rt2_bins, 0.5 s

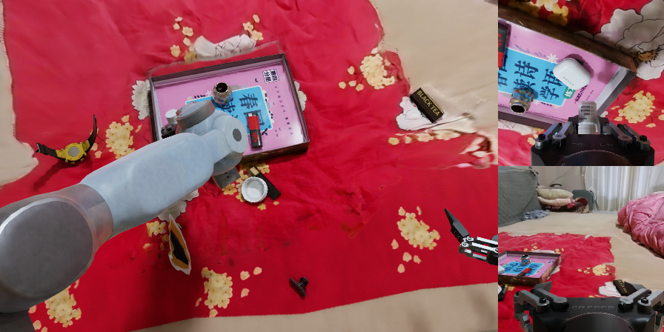R 415 -327 197, 92 27 -29, 28 -96 -1, 103. L 674 155 83, 55 24 -80, -44 90 -3, 26. Camera 184 75 1030, 37 -5 -93, -13 -99 0

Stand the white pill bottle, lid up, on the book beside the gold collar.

0 128 128 128 128 128 128 0 177 130 115 164 65 120 229
